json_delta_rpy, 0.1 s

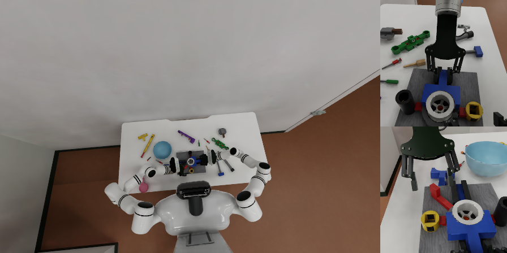R 289 -69 73, 1 70 -71, 100 -1 0, 30. L 232 41 116, 6 -65 -75, -100 -9 0, 57. Camera 74 11 1396, 36 -2 -93, -10 -100 -1

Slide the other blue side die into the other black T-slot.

{"right": {"position": {"x": -0.4, "y": -3.7, "z": 4.2}, "grip": 0.52}, "left": {"position": {"x": 1.2, "y": 8.7, "z": -0.6}, "rotation": {"roll": 1.3, "pitch": 0.0, "yaw": -0.5}, "grip": 1.00}}
